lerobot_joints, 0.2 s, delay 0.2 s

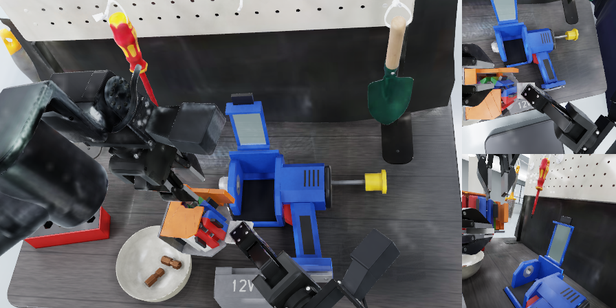R joints -22 -44 77 -96 -122 -20 17, 430 -49 165, 72 67 -18, 1 -27 -96, 7. L joints -41 17 -55 -93 -38 45 -89, 471 21 233, 1 -28 -96, -99 15 -6, 22. Camera 154 -200 856, 49 23 -84, 12 -97 -19
{"right_j1.pos": -21.7, "right_j2.pos": -44.3, "right_j3.pos": 76.7, "right_j4.pos": -95.8, "right_j5.pos": -122.1, "right_j6.pos": -19.6, "right_j7.pos": 16.5, "right_grip.pos": 7, "left_j1.pos": -41.3, "left_j2.pos": 17.5, "left_j3.pos": -55.3, "left_j4.pos": -92.7, "left_j5.pos": -37.8, "left_j6.pos": 45.0, "left_j7.pos": -88.7, "left_grip.pos": 20}

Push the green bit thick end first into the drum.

{"right_j1.pos": -21.6, "right_j2.pos": -44.3, "right_j3.pos": 76.8, "right_j4.pos": -95.9, "right_j5.pos": -122.1, "right_j6.pos": -19.6, "right_j7.pos": 16.5, "right_grip.pos": 0, "left_j1.pos": -41.6, "left_j2.pos": 17.2, "left_j3.pos": -57.3, "left_j4.pos": -90.5, "left_j5.pos": -35.3, "left_j6.pos": 44.7, "left_j7.pos": -85.3, "left_grip.pos": 20}
